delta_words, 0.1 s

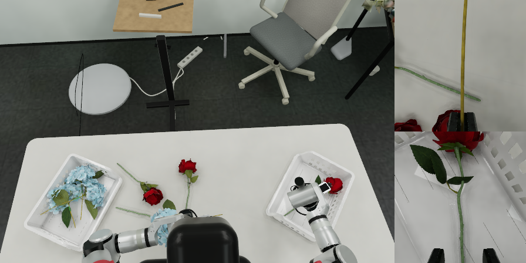R 505 1299 320, 38 91 15, 46 -4 -88, 36. L -37 1292 221, 15 94 29, 22 25 -94, 1. Camera 1417, 0 89 46, 100 0 0

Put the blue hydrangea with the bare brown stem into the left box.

R right 0 L left 75 down 2 away 46 tipnear 2 ccw 14 tipright 1 close 1
